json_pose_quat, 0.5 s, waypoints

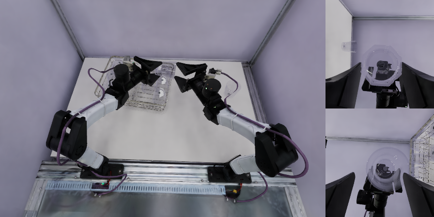R 382 -46 306, 87 48 6, 5 3 -100, 89. L 406 45 292, 76 -65 -6, 4 -5 100, 67. Camera -150 14 889, 50 1 -87, 3 -100 1
{"right": {"position": [0.382, -0.046, 0.306], "rotation": [0.628, -0.589, 0.350, -0.369], "gripper": 0.089}, "left": {"position": [0.406, 0.045, 0.292], "rotation": [0.621, 0.662, 0.302, 0.293], "gripper": 0.067}}

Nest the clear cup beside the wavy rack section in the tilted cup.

{"right": {"position": [0.401, -0.028, 0.296], "rotation": [0.621, -0.609, 0.348, -0.351], "gripper": 0.090}, "left": {"position": [0.402, 0.041, 0.300], "rotation": [0.634, 0.653, 0.295, 0.289], "gripper": 0.050}}
